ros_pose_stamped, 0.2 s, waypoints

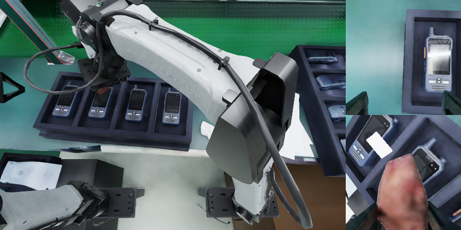R 302 194 169, 6 52 -86, 60 -70 -38, 42. L 271 416 199, 49 -3 -87, -5 -100 0, 71. Camera 47 -3 546, 40 -1 -92, 0 -100 1
right_pose: {position: {x: 0.3024, y: 0.1937, z: 0.1686}, orientation: {x: -0.916, y: -0.297, z: -0.110, w: 0.246}}
right_gripper: {position: 0.0424}
left_pose: {position: {x: 0.2713, y: 0.4159, z: 0.1991}, orientation: {x: 0.967, y: -0.024, z: 0.253, w: 0.007}}
left_gripper: {position: 0.0715}

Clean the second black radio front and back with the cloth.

right_pose: {position: {x: 0.3367, y: 0.1783, z: 0.1814}, orientation: {x: -0.926, y: -0.152, z: -0.025, w: 0.344}}
right_gripper: {position: 0.0000}
left_pose: {position: {x: 0.2695, y: 0.3405, z: 0.1934}, orientation: {x: 0.967, y: -0.034, z: 0.253, w: 0.010}}
left_gripper: {position: 0.0723}
